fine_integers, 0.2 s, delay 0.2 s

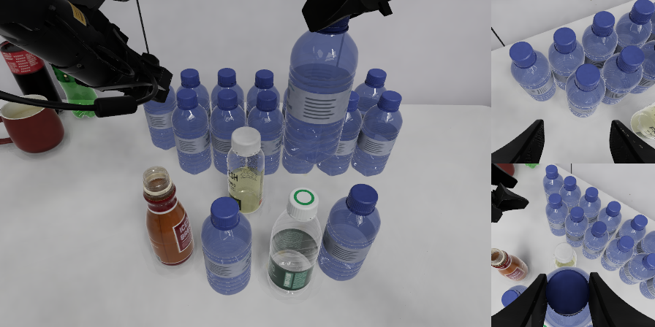R 319 -84 342, 55 41 -73, 59 -81 0, 29. L 418 123 205, 58 -27 -77, -41 -91 1, 52. Camera 34 -16 440, 72 0 -70, 1 -100 1
31916,-8394,34246,-25892,-8488,-10196,2903,41808,12323,20508,27556,-5894,9998,5208

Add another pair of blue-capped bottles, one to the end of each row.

31987,-8315,35412,-25585,-8395,-10713,1023,36126,11465,20935,26982,-7060,10099,5256
